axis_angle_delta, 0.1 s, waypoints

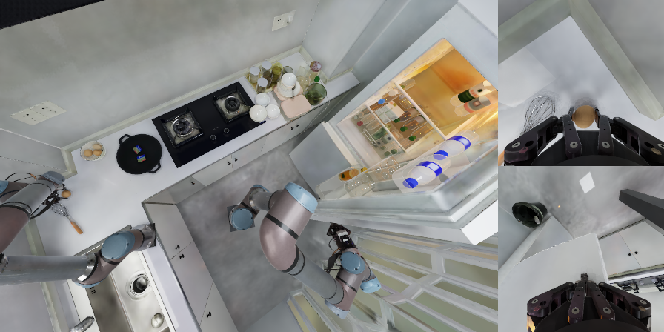R -111 -800 216, 72 -15 -68, 20 98 0, 1. L 343 739 24, 0 0 -100, 97 -26 0, 46. Camera 69 -279 1114, 23 -13 -96, -19 -98 8

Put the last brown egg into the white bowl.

right position: 11.1 3.4 -0.1; rotation: 0.00 -0.01 -1.00 5.3; gripper: 0.0
left position: 1.5 -2.9 6.2; rotation: 0.66 -0.61 -0.44 0.4; gripper: 0.5
